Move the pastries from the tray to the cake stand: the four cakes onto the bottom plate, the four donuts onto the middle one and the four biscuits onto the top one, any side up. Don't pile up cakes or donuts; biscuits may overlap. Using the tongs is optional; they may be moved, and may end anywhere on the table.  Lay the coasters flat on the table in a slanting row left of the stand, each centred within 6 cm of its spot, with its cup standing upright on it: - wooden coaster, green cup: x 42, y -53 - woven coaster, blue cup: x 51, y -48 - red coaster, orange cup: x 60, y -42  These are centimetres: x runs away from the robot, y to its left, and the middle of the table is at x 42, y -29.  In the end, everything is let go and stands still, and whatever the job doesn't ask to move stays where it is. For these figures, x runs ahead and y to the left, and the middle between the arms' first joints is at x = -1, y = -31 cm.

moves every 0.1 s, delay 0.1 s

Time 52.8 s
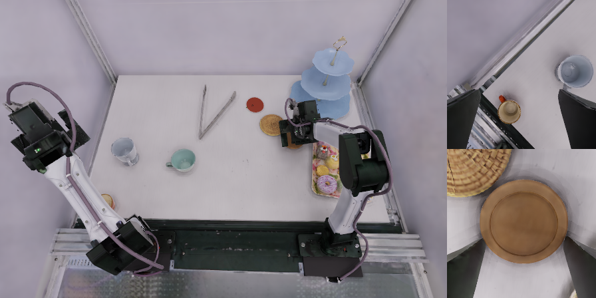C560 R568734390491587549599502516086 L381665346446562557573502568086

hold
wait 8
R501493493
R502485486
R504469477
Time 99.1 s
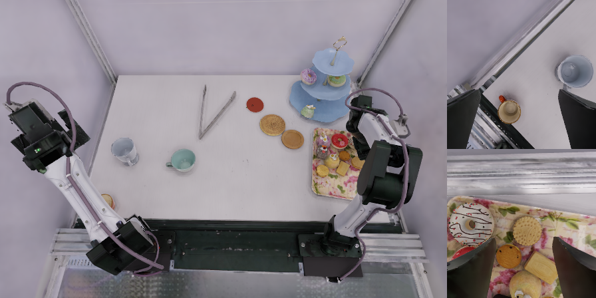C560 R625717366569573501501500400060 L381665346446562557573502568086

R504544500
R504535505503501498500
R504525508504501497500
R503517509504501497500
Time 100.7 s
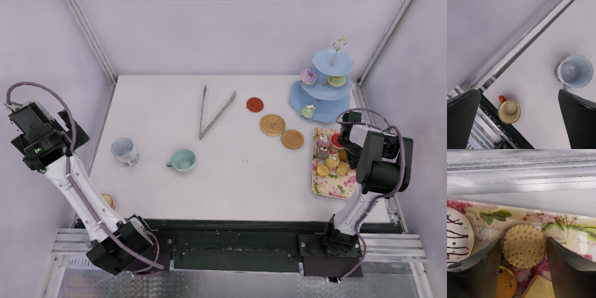C560 R626733366571571499498501400046 L381665346446562557573502568086

R496508499499499502478
R496508499
R496508499
R496488499
R497468499
R497449500
R498431503
R498423505503498501490
R496425501
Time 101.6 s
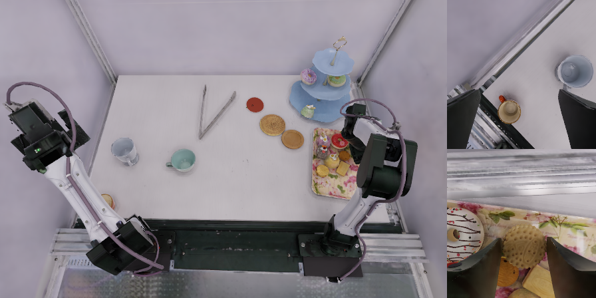C560 R627719368571571500498502400046 L381665346446562557573502568086

R486432506499494500490
R477435513499490498490
R463443526500484494490
R455448536501481490490
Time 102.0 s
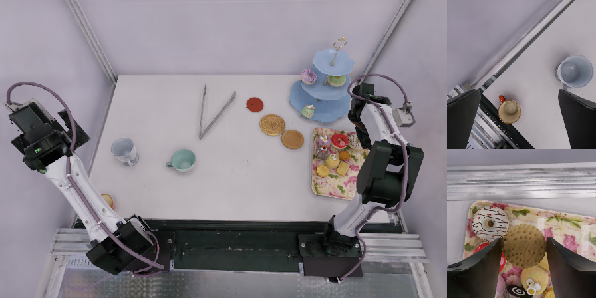C560 R622700374571570507505505400046 L381665346446562557573502568086

R454454542502479487490
R456458546502480485490
R459462547502480484490
R459461549503480483490
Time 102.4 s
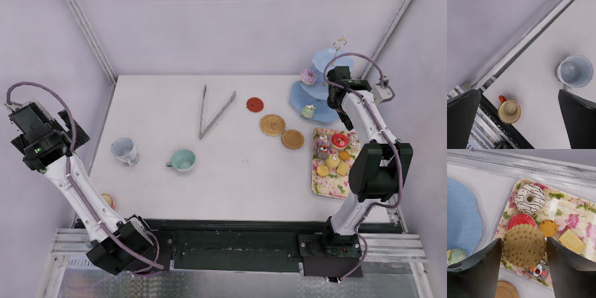C560 R606689388575561526528507404046 L381665346446562557573502568086

R459458551505480483490
R458455555507479483490
R457453557508479483490
R457453558508479483490
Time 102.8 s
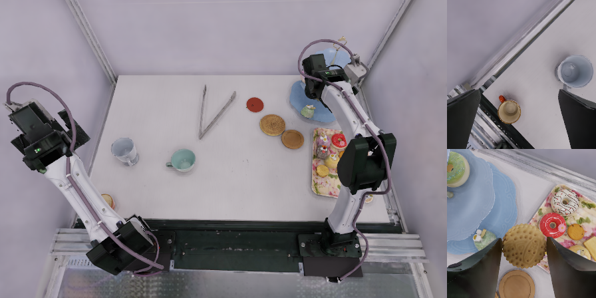C560 R592681403574550545549504413046 L381665346446562557573502568086

R455452559509479483490
R454452560509479484490
R468456561509481486490
R482461564508483488490
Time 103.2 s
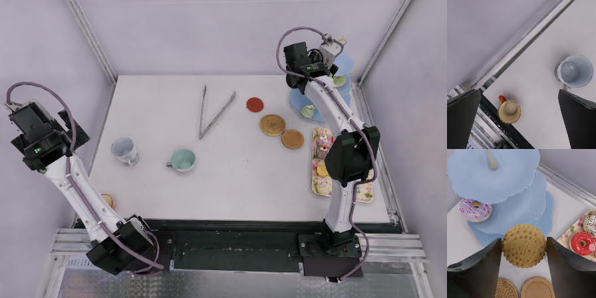C560 R578672419569537562567500426046 L381665346446562557573502568086

R507471559507489492490
R521480556506492495490
R530486547505495498490
R530487542504495500490
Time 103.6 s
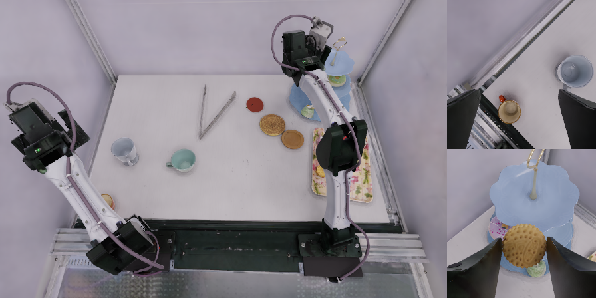C560 R583670435568530567571496430046 L381665346446562557573502568086

R518490533504494501490
R509494526504493501490
R499503516502493501490
R496507514503494501490
